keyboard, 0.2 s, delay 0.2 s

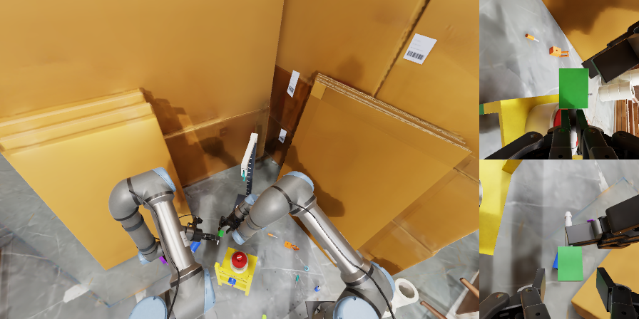R -79 1197 554, -57 79 -22, -82 -56 9, 51. L -113 1224 513, 85 52 7, 51 -80 -32, 9. Camera 1576, 1 72 70, 100 -2 0

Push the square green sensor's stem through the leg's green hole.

R> a6 f8 s3 x1 L> x9
